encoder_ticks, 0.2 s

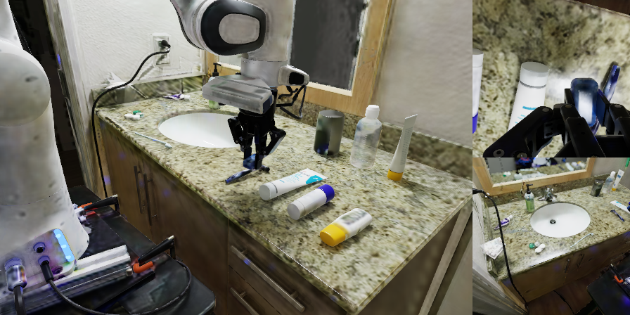R joints -5 -6 -23 -148 -3 140 -31, 379 -193 71, -1 4 -100, -9 100 4, 26. Camera -98 -579 373, 66 61 -43, 68 -73 2
1993,1975,1789,368,2018,3638,1694,26

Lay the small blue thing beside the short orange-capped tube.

1965,2030,1756,434,2013,3634,1654,0
